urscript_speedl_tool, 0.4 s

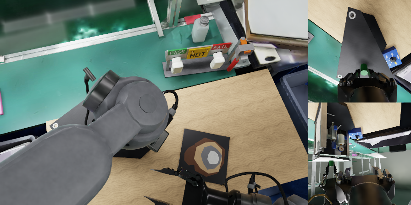R -8 500 -49, -94 26 22, -23 0 -97, 59. L -133 522 132, -35 91 23, -55 0 -84, 21. Camera 768, 0 96 29, 100 0 0

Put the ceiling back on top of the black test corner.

speedl(in_tool([0.000, 0.000, 0.000, 0.00, 0.00, 0.00]), a=5) # right
rq_move(82) # right
speedl(in_tool([0.001, 0.002, 0.002, 0.00, 0.00, 0.00]), a=5) # left
rq_move(255) # left
